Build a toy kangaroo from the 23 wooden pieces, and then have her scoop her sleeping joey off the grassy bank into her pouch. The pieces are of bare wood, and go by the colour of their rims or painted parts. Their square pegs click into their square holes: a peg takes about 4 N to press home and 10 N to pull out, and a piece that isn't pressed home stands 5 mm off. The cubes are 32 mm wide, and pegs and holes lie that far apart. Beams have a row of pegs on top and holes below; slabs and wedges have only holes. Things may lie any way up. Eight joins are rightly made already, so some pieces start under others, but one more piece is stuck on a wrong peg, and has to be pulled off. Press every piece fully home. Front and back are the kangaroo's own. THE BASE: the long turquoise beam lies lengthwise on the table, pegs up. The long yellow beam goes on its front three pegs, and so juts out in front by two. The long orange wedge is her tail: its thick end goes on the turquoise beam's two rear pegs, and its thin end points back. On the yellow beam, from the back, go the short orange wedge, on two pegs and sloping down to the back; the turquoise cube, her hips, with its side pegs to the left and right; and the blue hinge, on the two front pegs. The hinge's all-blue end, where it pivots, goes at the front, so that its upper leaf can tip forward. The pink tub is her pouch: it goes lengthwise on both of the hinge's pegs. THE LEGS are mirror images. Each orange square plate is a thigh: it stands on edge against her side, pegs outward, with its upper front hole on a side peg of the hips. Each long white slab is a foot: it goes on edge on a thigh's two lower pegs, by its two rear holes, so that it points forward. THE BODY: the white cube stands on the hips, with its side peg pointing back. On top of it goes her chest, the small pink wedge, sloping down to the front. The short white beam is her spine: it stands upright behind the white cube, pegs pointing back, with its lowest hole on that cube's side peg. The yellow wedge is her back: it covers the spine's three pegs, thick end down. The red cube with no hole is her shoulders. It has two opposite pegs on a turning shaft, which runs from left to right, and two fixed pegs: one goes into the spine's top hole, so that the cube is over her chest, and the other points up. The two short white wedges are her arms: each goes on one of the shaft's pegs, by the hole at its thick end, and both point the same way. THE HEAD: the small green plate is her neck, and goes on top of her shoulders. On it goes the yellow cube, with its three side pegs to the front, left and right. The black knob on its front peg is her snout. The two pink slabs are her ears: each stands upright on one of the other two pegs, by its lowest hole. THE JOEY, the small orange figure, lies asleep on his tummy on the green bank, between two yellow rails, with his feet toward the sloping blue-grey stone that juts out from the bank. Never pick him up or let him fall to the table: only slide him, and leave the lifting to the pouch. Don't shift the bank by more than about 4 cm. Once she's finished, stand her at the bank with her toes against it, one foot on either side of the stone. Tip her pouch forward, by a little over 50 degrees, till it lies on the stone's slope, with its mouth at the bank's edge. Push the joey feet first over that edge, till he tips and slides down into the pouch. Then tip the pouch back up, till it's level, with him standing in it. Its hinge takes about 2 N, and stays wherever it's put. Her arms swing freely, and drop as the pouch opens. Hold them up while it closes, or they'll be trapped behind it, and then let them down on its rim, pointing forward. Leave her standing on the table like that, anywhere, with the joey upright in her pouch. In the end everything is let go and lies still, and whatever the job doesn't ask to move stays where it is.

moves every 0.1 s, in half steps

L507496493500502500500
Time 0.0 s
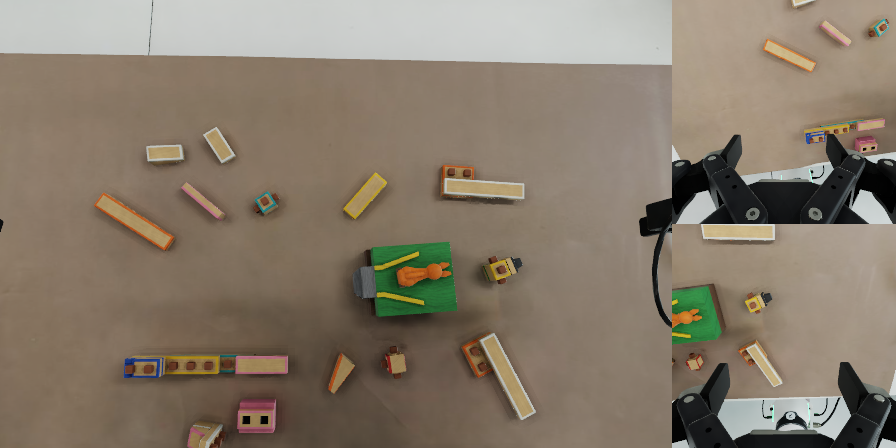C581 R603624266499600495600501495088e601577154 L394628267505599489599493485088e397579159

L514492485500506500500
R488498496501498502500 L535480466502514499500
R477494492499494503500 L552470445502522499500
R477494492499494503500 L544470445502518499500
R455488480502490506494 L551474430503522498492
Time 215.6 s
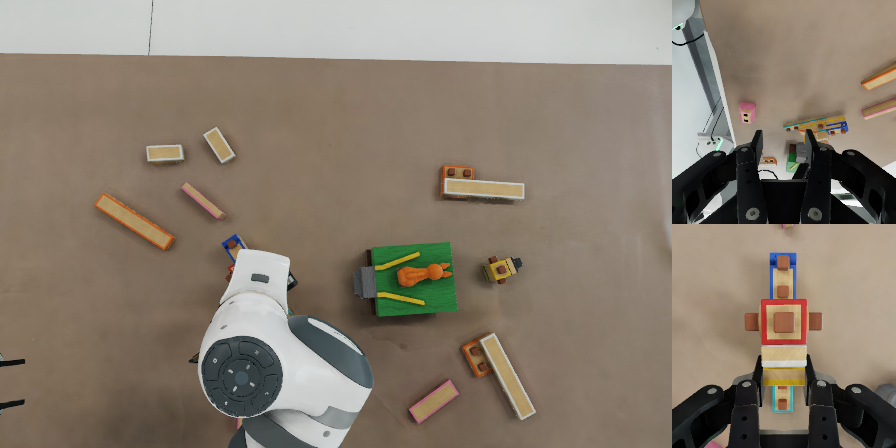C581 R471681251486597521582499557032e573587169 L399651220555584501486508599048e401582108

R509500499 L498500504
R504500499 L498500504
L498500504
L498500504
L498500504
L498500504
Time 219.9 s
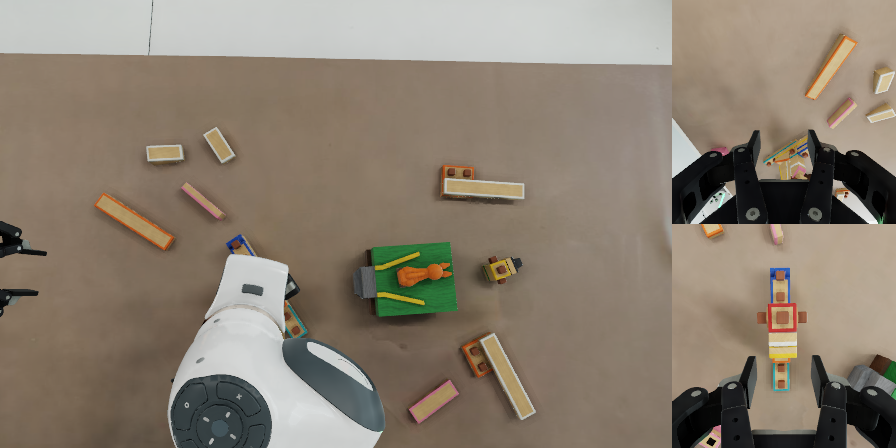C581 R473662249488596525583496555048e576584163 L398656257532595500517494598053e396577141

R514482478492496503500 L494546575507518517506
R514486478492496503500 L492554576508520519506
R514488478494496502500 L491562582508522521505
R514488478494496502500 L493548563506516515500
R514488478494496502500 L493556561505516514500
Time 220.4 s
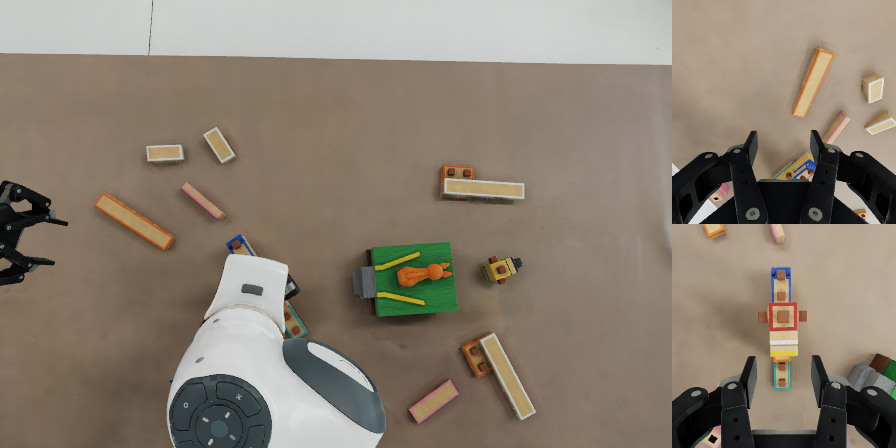C581 R473661249488596524583497556048e576583163 L398666269523597499530494595059e396578153

R514490481494496502500 L491564557505516514500
R514494485 L491576560506518515500
R510500490 L494560548505514514500
R508504494 L495566545504514512500
R502506496 L493570546505514514500
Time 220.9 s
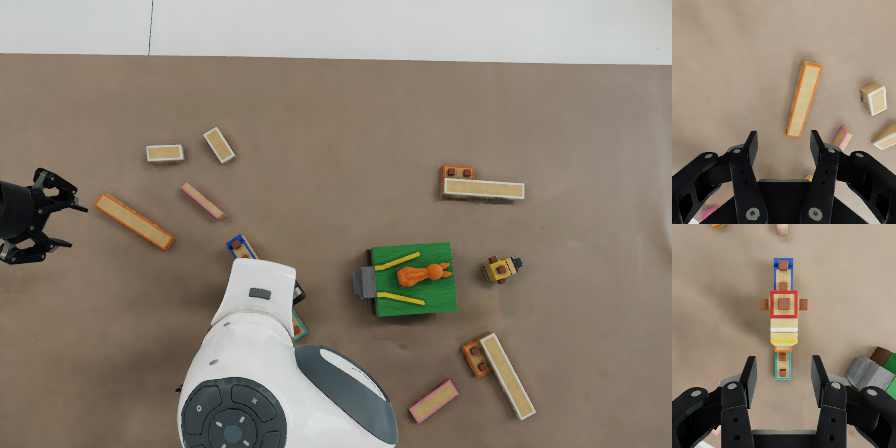C581 R475660246487597521582498557048e578582161 L398678276515599499540495592059e396580162

R498504501 L491580550505514514500
R495502503 L492566542505512511500
R495498503 L495572542502512510500
R493498505 L494572543504512512500
R493498505 L494574543504514512500
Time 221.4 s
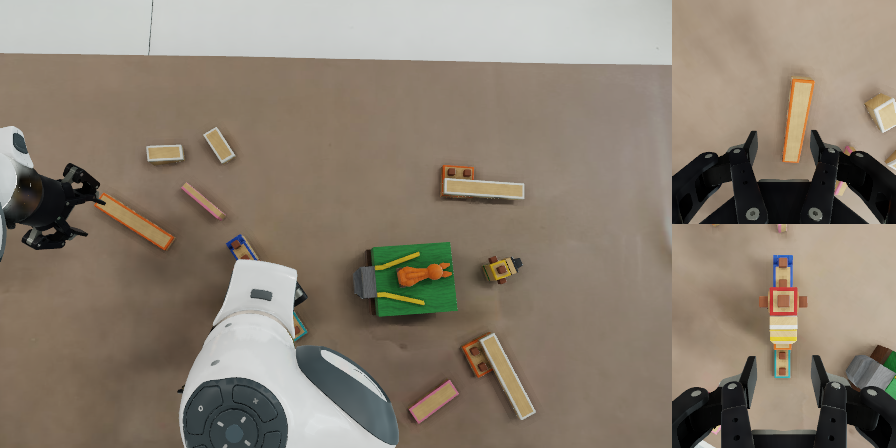C581 R475660246487597521582498557048e578582161 L398691282508600499547497588059e396584171

R493498505 L494564541504512509500
R495498503 L495558535503510508500
R497500502 L493548532505508507500
L492540527505506507500
L494534523503504505500
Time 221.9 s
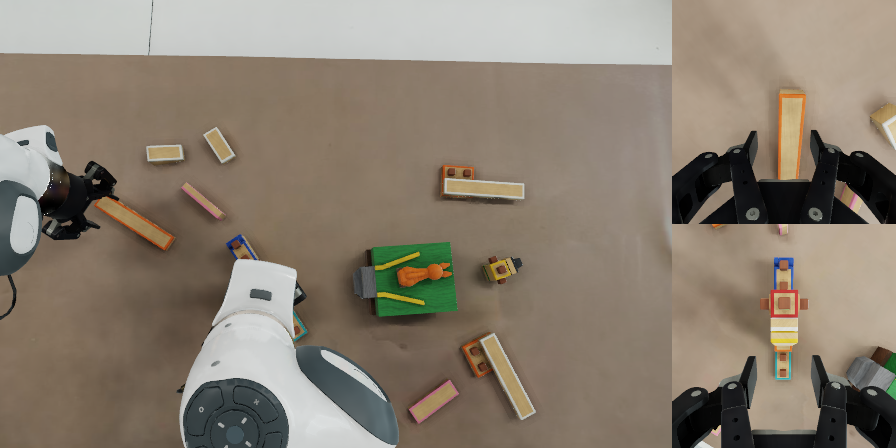C581 R475660246487597522582499557048e578582161 L398701286504600499553499585059e397587178

L495528521503504505500
L494524519
L495520518
L494520516
L493520515
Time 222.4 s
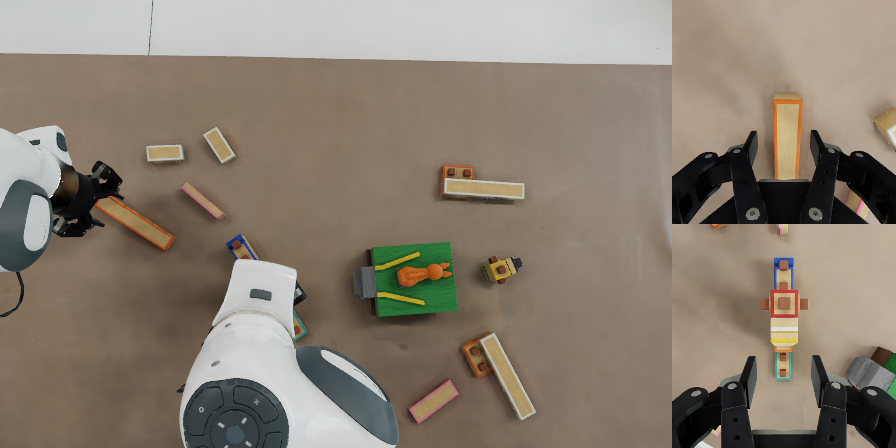C581 R475660246487597522582499557048e578582161 L398705287502600499554500584059e397588180

L493520515504502502500
L495516513
L494512512
L495508511
L495504511
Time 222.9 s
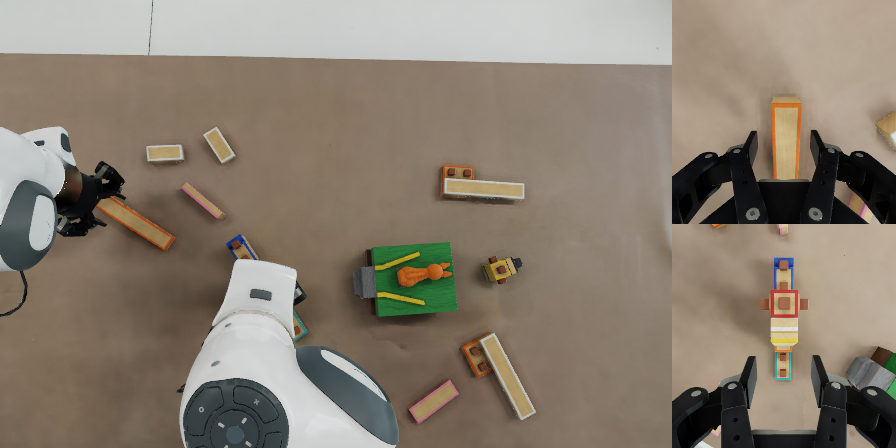C581 R475660246487597522582499557048e578582161 L397707288502600499554500584059e397589182

L495504511
L495504511
L496504508
L496504505
L497502502
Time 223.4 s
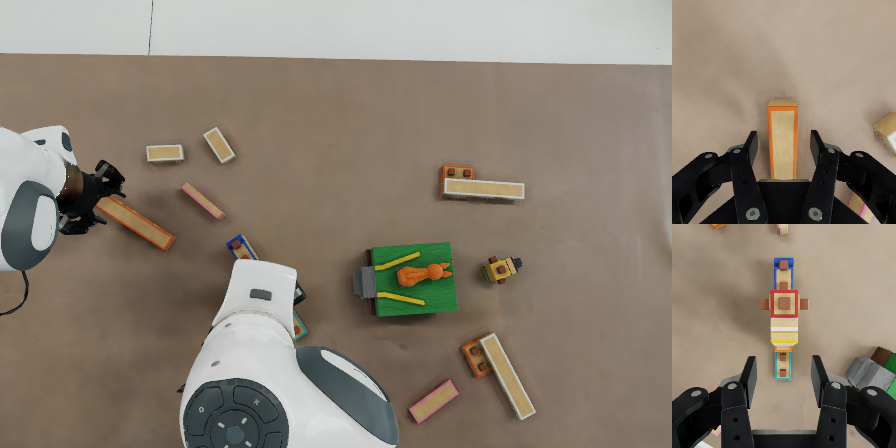C581 R475660246487597522582499557048e578582161 L397707289501600501555499584059e397589182

L496500501
L496500501
hold
hold
hold
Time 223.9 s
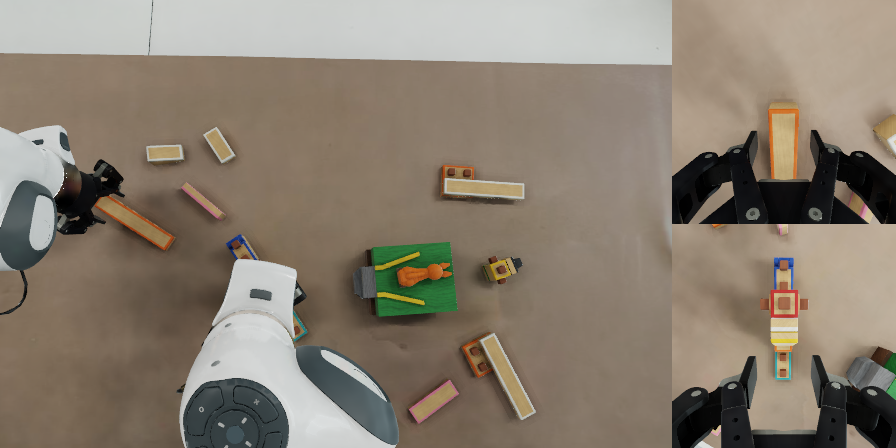C581 R475660246487597522582499557048e578582161 L397707289501600501555499584059e397590182

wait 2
L500506500
L500510500
L500516500
L500520500
L499522498
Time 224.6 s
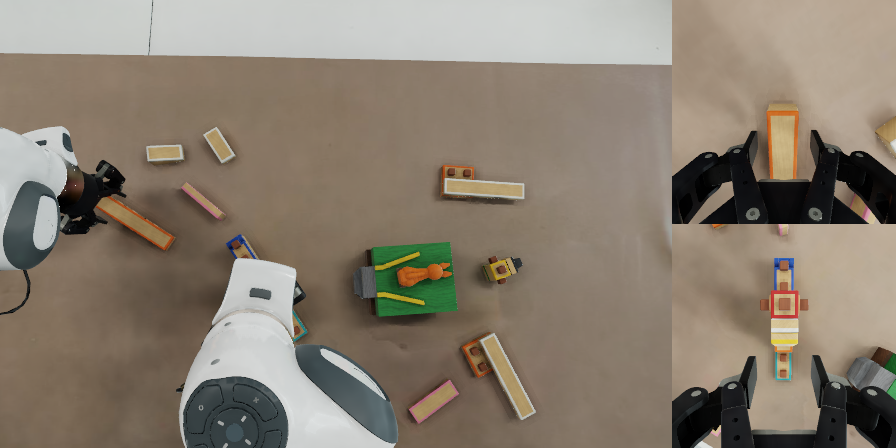C581 R475660246487597521582499557048e578582161 L397709289501600501555499584059e397590183

L499518498
L501516497
L501512497
L499508496
L499504496
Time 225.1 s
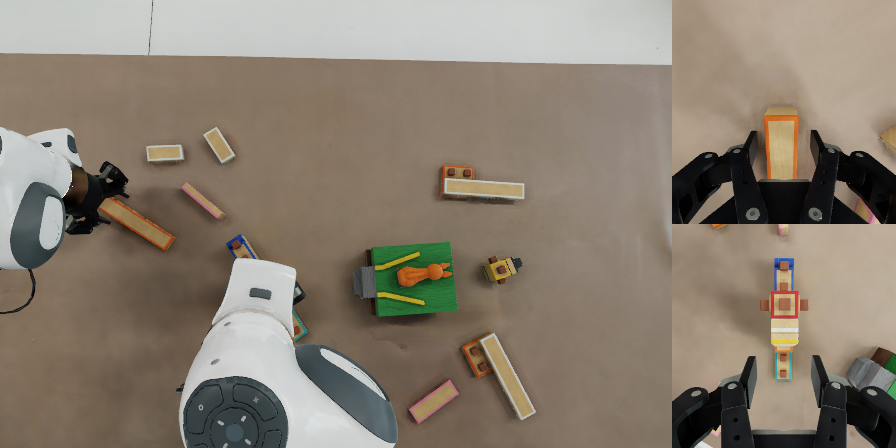C581 R475660246487597521582499557048e578582161 L397712290501600501555499584059e397591184

L499502496
L499502496
L499502496
L499502496
L499502496
L499502496
L501502494
L499500496
L499500496
L499498496
L501498497
L501496497
L501496497
L501496497
L501496497
L501496497
L501496497
L501496497
L501496497
L501496497
L501496497
L501496497
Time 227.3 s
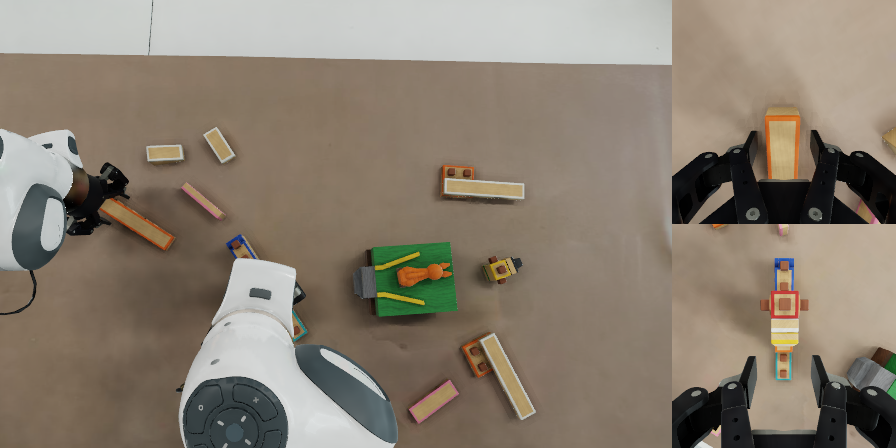C581 R475660246487597521582499557048e578582161 L397712289501600501555499584059e397591184

hold
L499498498500500500460
L499500498500500500460
L500502500500500500460
L500502500500500500460
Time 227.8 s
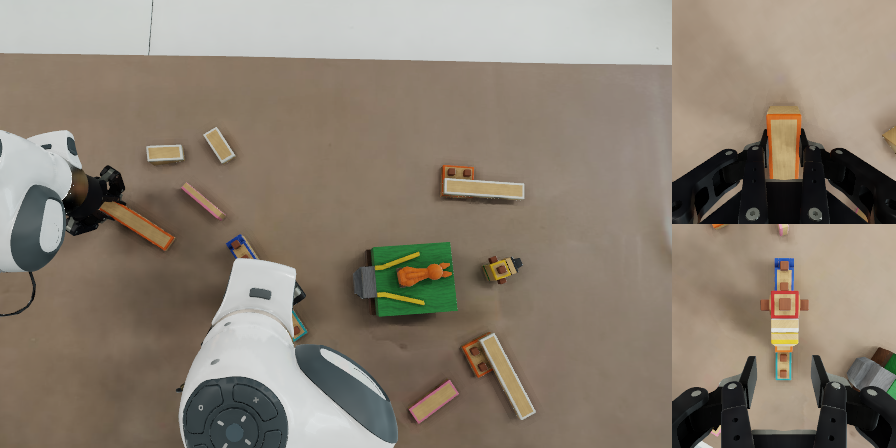C581 R475660246487597521582499557048e578582161 L397712289501600501555499584032e397591184

L500502500500500500468
L500502500500500500468
L500502500500500500468
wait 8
R507492500 L500494500
R516484499 L500486500
R538462495496500498500 L502462499
R560442492 L503436498
R591416488494500495500 L510398493500502500490
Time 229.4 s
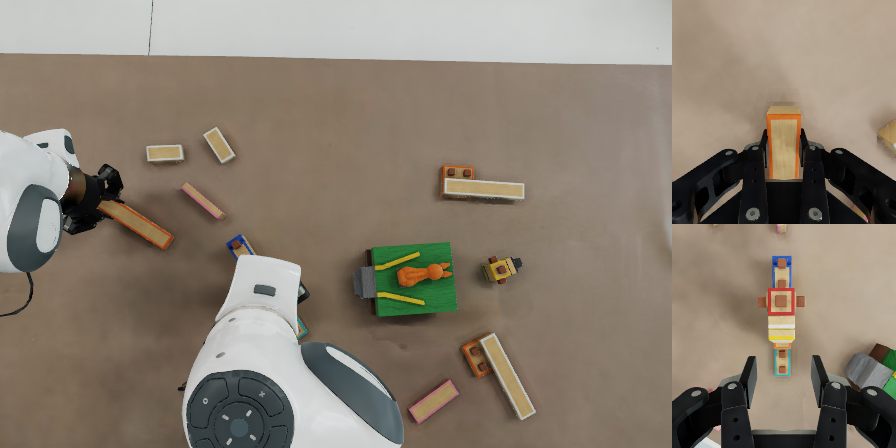C581 R477657247487597519583500556048e579582160 L397709289501600502555498584032e397589182

R613398485494498495500 L515368487497504499490
R617404480494498495500 L520360486497506499490
R613420477494498495500 L521366488497506499490
R606440477495498493500 L522378490497508499490
R581466480497498495500 L518414495497506499490
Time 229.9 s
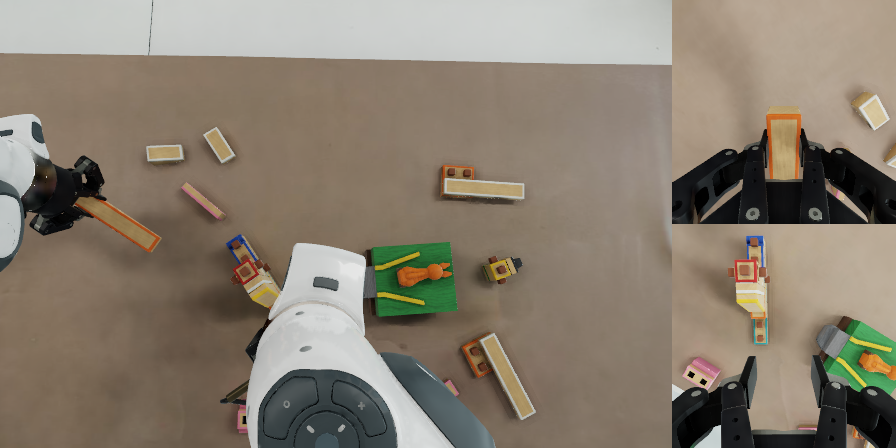C581 R493642245490598516583500556048e586578152 L399687286501600502556497583032e397584172

R584478478495498496500 L519418496497508499490
R593484477494498495500 L519416496497508499490
R607482475493498493500 L521404495496510501490
R592482478495498496500 L518416497497508499490
R594480474495498496500 L521412495497510499490
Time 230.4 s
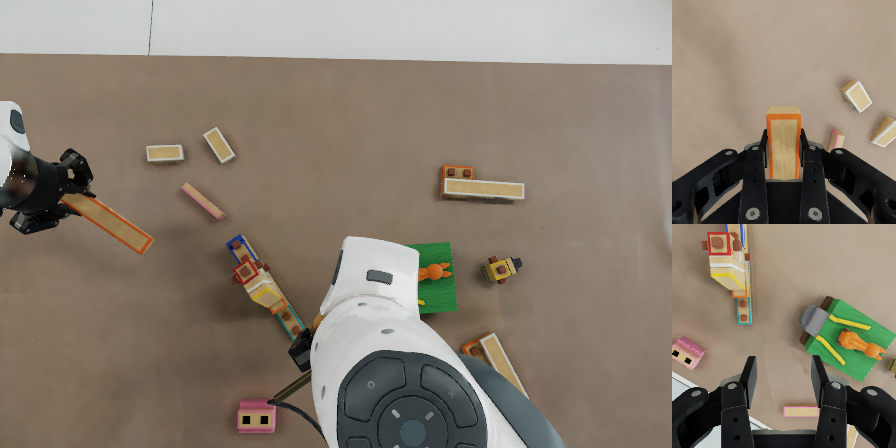C581 R506639244493599511582500557048e589577147 L402674285501600502557498582032e398582167

R602480471494498495500 L524410493497510499490
R610480470492498496500 L526402489497512499490
R619484471492500496500 L541408481497512499490
R622486469492500496500 L552416474497514499490
R618492470492500496500 L556430468497514499490
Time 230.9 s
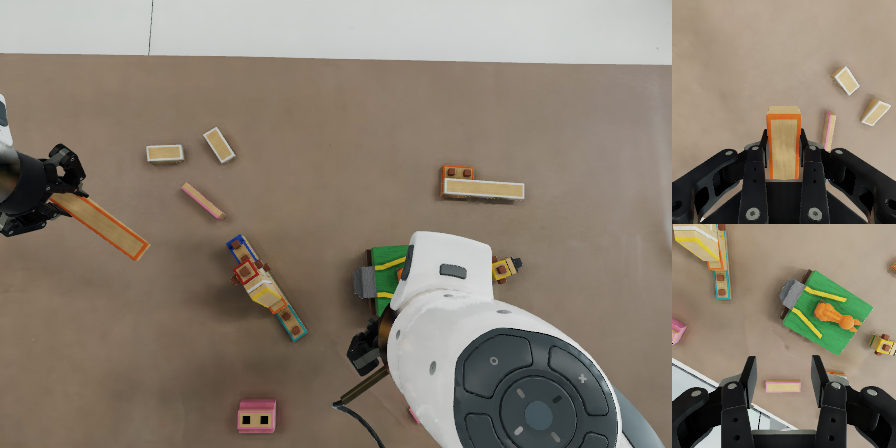C581 R522636243496600506583500556048e594575141 L407660281501600502561498580032e399580162

R614500467493498497500 L568450460497514499490
R611508467493498497500 L577464454497512499490
R610516465493498497500 L584476446497512499490
R601520466 L589486438497510499490
R591522466496500498500 L588488434497510499490
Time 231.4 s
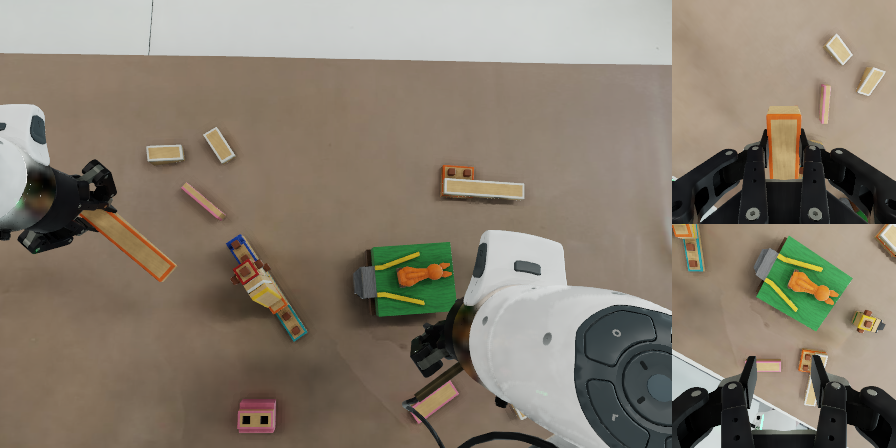C581 R539638241499600502582500557048e598575136 L421656274501600502566498575032e401579156

R585522468 L587488432497510499490
R564516470 L563488447497508499490
R553512475 L566488447499508498490
R546508478501498502500 L569488445498508497490
R542506480 L580490440498508497490
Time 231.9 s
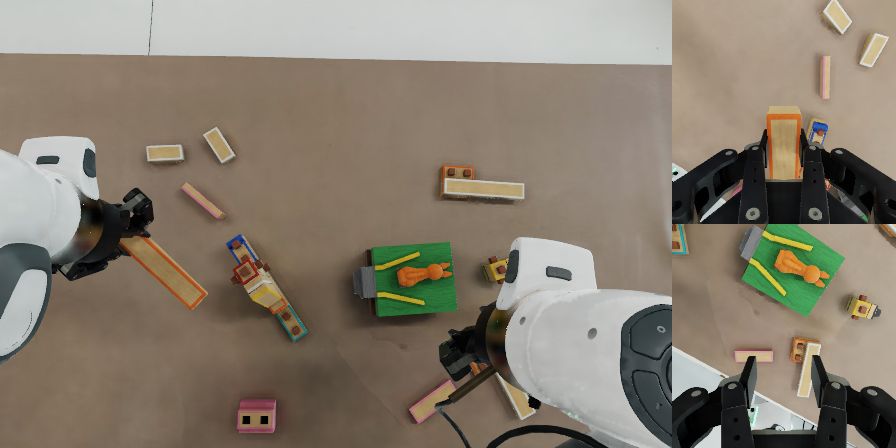C581 R547641238500600499583500556048e600575132 L433656266500600501569499572032e402578151

R537504484 L568488450498506497490
R530502484 L571488448499506496490
R524500486 L574488446499508496490
R520498486 L585488441498508494490
R521498488 L572488450498506494490
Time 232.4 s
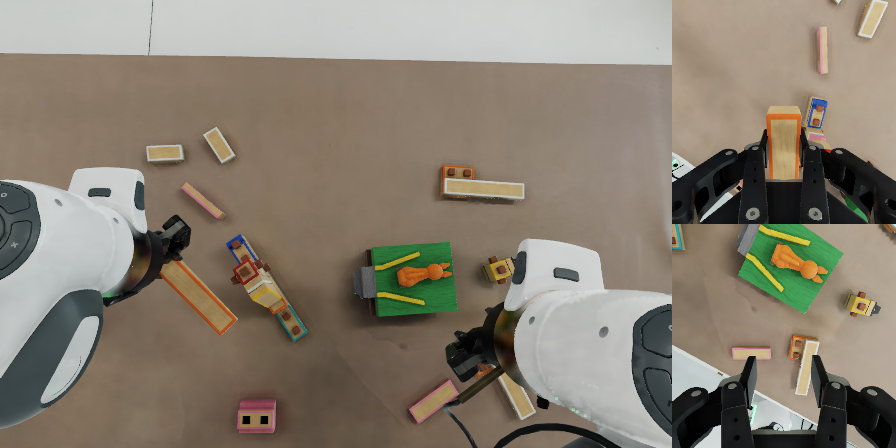C581 R548642238500600499582500557048e600575131 L445656258498600501572500569032e403577146

R521498488 L577488449498506494490
R516498489 L580488447497506492490
R510498490 L590488440497508492490
R505500494 L576488448497506492490
L579488445497508492490
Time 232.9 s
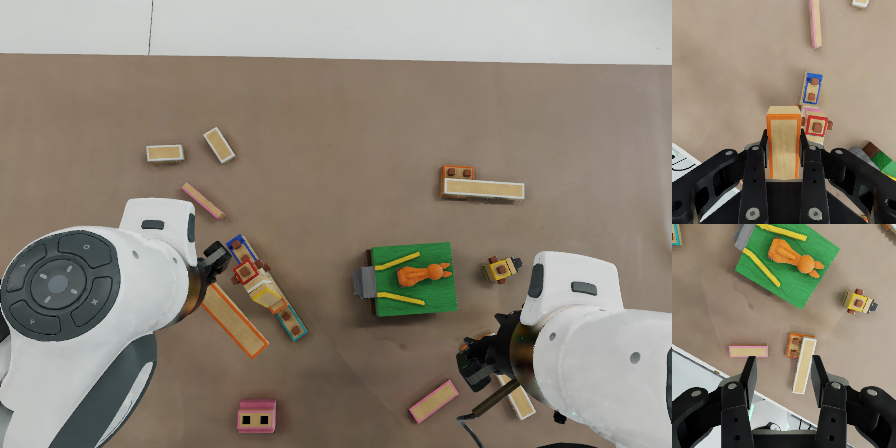C581 R551641236499600501582500557048e601576127 L457656250497600502575501566032e404577143

L582488443496508491490
R496502505 L590488437496508491490
R496500505 L572488450496506491490
R496500505 L572502450497506492490
R496500505 L572518450496506491490
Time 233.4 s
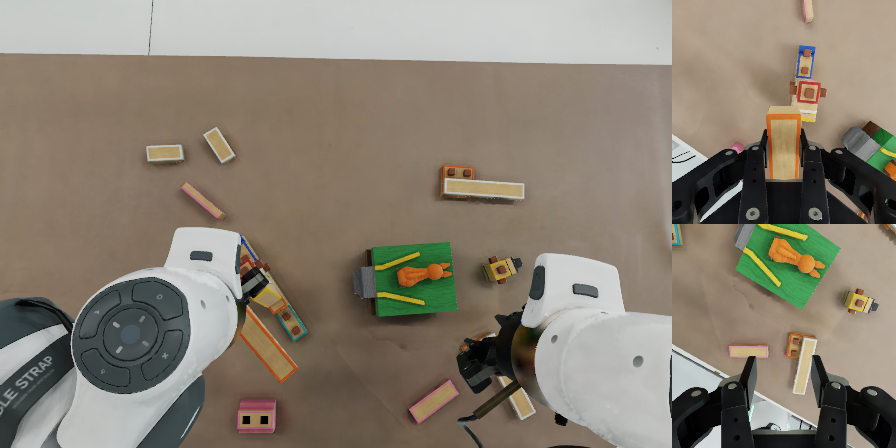C581 R551641236499600501582500557048e602576127 L468657242497600502578501563032e405577142

R496500505 L571522451496506491490
R496500505 L564542456496506491490
R496500505 L557558463496506491490
R496500505 L552568469496506491490
R496500505 L549578473494506492490
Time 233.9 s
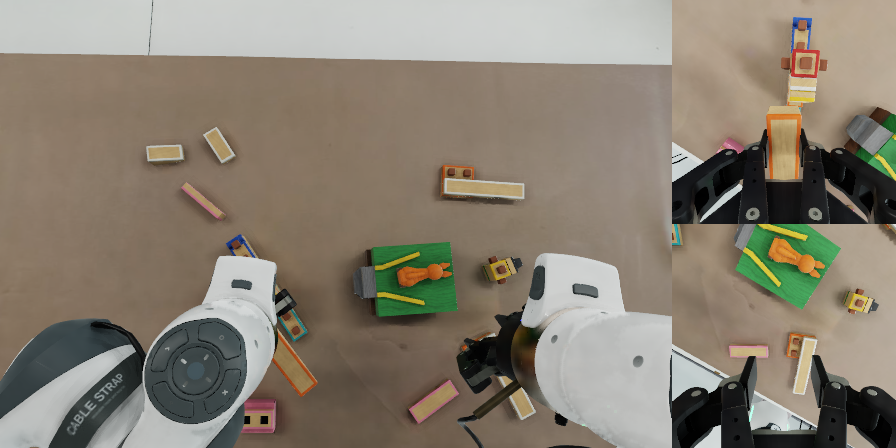C581 R551641236499600501582500557048e602576127 L475667236498600503580500560032e406577141

R496500505 L549584476494506492490
R496500505 L551590479494506492490
R498500504 L546568485494504492490
L544568486493504493490
L544570489493504493490
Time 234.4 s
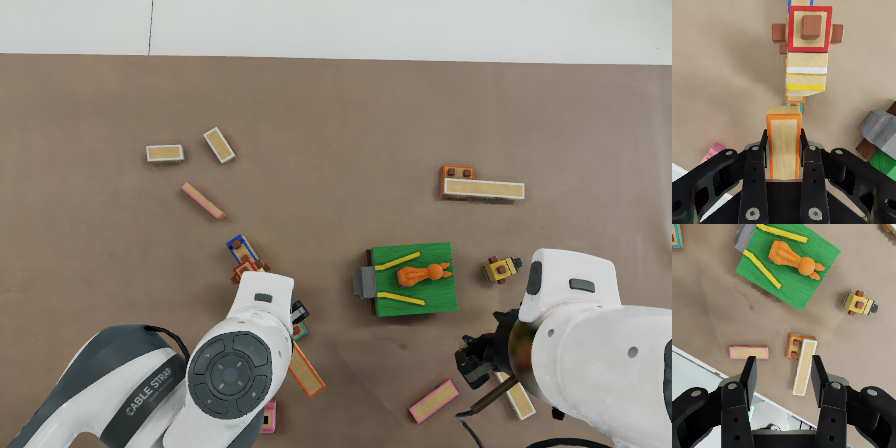C581 R551642237499600501582500557048e601575128 L478682233499600503582499557032e408577144

L545576491495504493490
L543578492495504493490
L539572493495504496490
L532560497
L528544502
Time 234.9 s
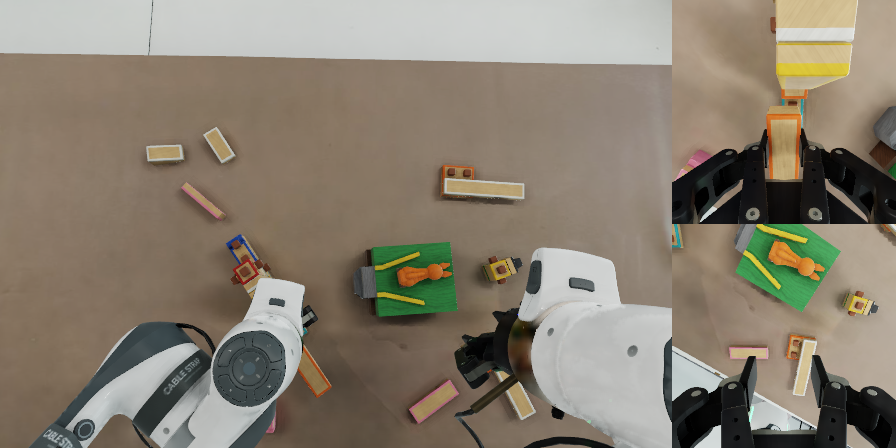C581 R551642237499600501582500557048e601575128 L481696231501600501583499556032e410578150

L526534506
L525528507
L523524508
L523522508
L523516508
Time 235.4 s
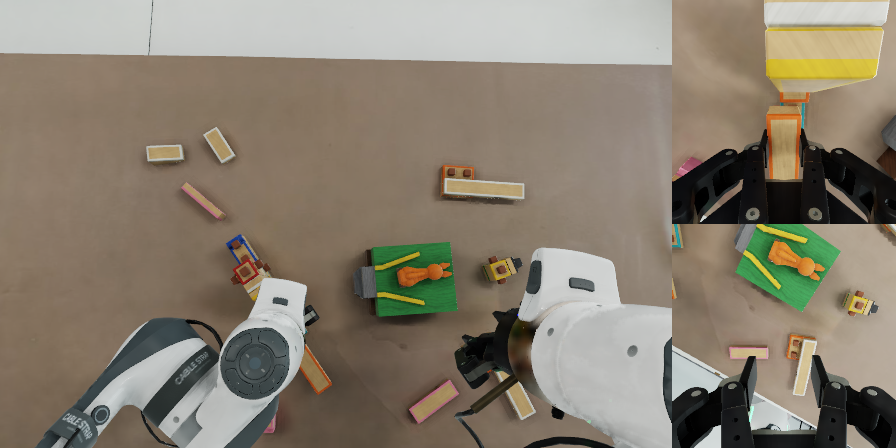C581 R551642237499600501582500557048e601575128 L482701231501600501583499556032e411579153

L521514510
L520514511
L518512512
L518512512
L518510512
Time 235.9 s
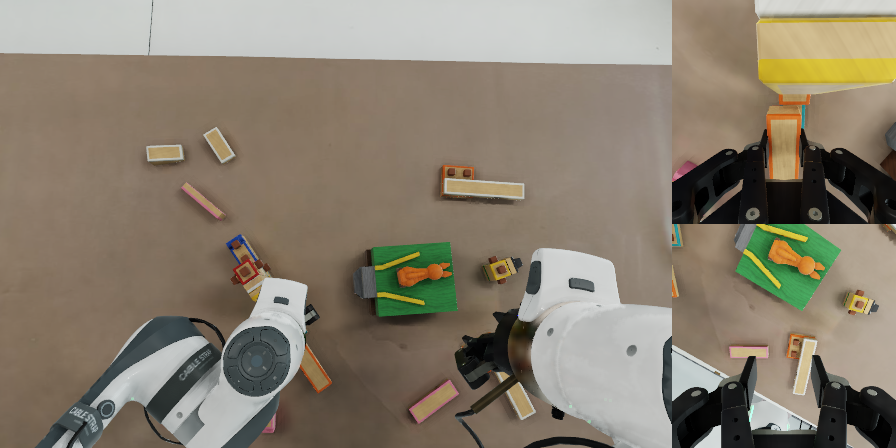C581 R551642237499600500582500557048e601575128 L482703231501600501583499555032e411579154

L518506512
L518504512
L518502512
L518502512
L518502512
L516502513
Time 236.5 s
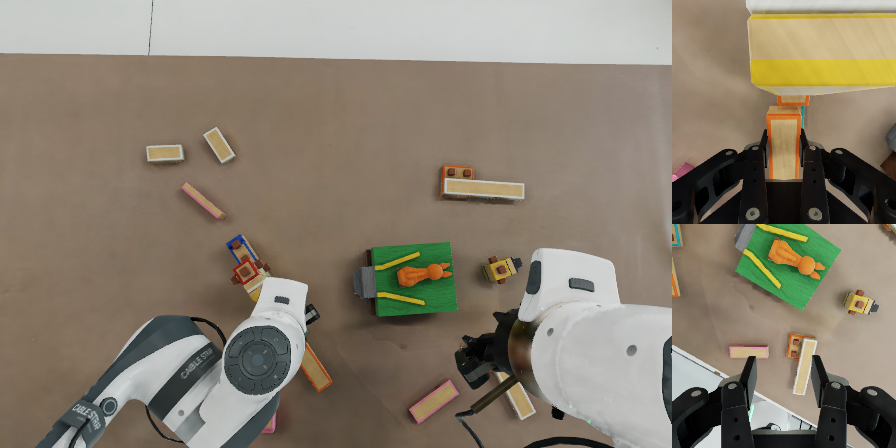C581 R551642237499600500582500557048e601575128 L482704231501600501583499555032e411580155

L515500511
L514498510
L509498506
L504498502
hold
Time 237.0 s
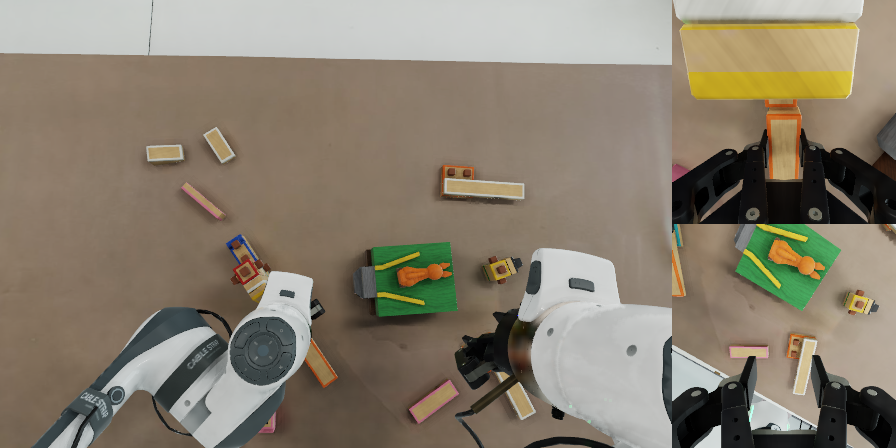C581 R551642237499600500582500557048e601575128 L484704233502600501583498555032e412580157

L497496495
L495496496
L495496496
L495496496
L496496498
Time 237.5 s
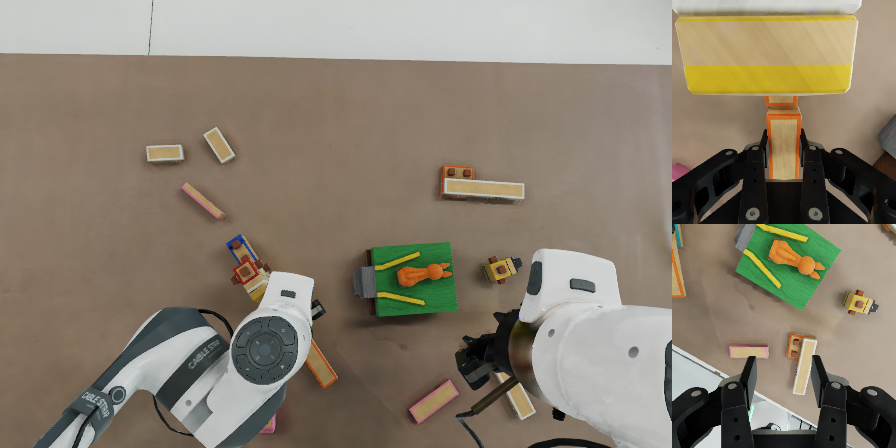C581 R551641237499600501582500557048e601575128 L485704233502600500583499555032e412580157

L496496498
L497496499
L497496499
L497496499
L497496499
L496498501
L496498501
L497498499
L496498498
L496498498
L496498498
L496498498
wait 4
L498502497
L497504499499500498490
L494506502496498498490
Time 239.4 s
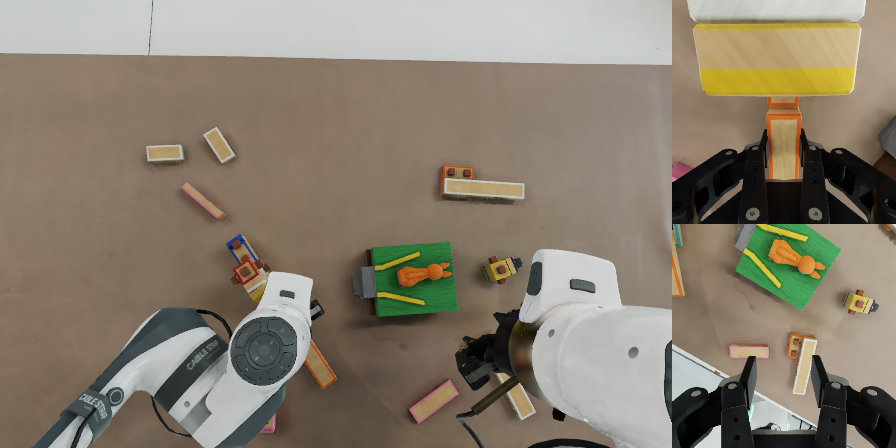C581 R551642236499600500582500557048e601575128 L484703233501600500583499556032e412580157

L497506502
L498508501
L503506501
L503506501
L504506499
L504506499
L504506499
L504506499
L504506499
L506504501
L506504501
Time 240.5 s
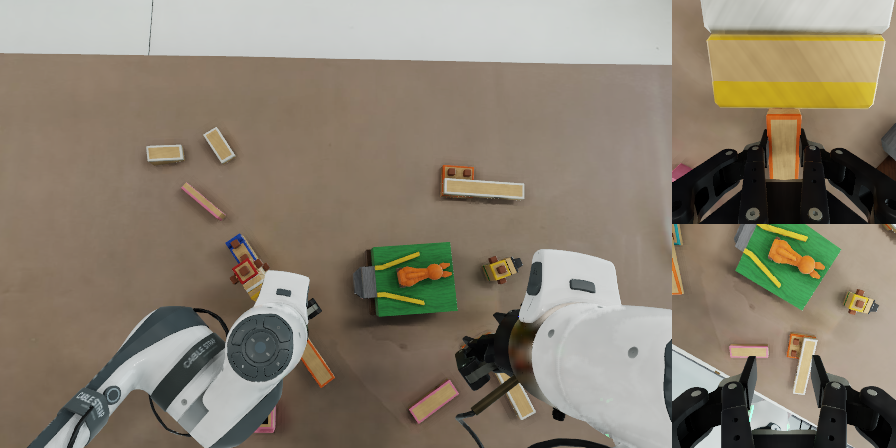C581 R551642236499600500582500557048e601575128 L483704233501600499583499556032e412580157

L506504501
L506504501
L506504501
L506504501
L506502501
